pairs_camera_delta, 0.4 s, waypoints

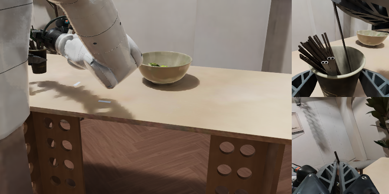R -398 -234 1205, -74 -35 57, 59 4 80, 4. L -399 -145 1252, 79 2 62, 58 32 -75, 63. Camera 450, 0 -92 -38

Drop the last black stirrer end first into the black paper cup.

R: position x=-3 y=-3 z=-3 grip=+12 | L: position x=+0 y=+0 z=+0 grip=-6
